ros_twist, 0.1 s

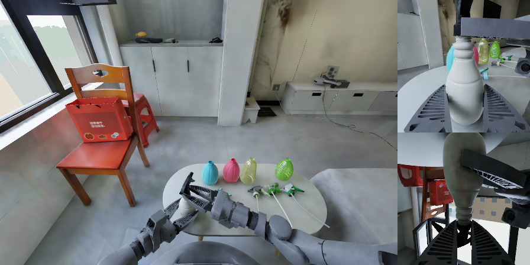R 419 74 170, 40 91 6, -91 40 0, 29. L 424 74 52, 74 -62 -26, -64 -76 0, 82. Base. Camera 41 23 734, 81 1 -59, 0 -100 -1

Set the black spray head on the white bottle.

right_twist: {linear: {x: -0.001, y: -0.002, z: -0.006}, angular: {x: 0.00, y: 0.00, z: 0.00}}
right_gripper: {position: 0.000}
left_twist: {linear: {x: 0.000, y: 0.000, z: 0.000}, angular: {x: 0.00, y: 0.00, z: 0.00}}
left_gripper: {position: 0.041}
cmd_vel: {linear: {x: 0.000, y: 0.000}, angular: {z: 0.00}}
